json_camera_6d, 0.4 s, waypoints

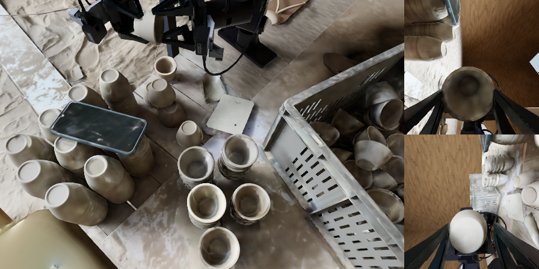R -130 -229 533, 65 69 -32, 1 41 91, 64. L -84 -227 526, -96 25 -12, -1 -44 -90, 67. Camera 574, 0 -45 -89
{"right": {"position": [-0.130, -0.229, 0.533], "rotation": [-0.762, 0.593, -0.259, 0.013, 0.414, 0.910], "gripper": 0.064}, "left": {"position": [-0.084, -0.227, 0.526], "rotation": [0.280, 0.863, -0.420, -0.006, -0.436, -0.900], "gripper": 0.067}}

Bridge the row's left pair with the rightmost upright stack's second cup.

{"right": {"position": [-0.125, -0.234, 0.529], "rotation": [-0.762, 0.587, -0.274, 0.005, 0.428, 0.904], "gripper": 0.058}, "left": {"position": [-0.084, -0.227, 0.526], "rotation": [0.280, 0.863, -0.420, -0.006, -0.436, -0.900], "gripper": 0.064}}
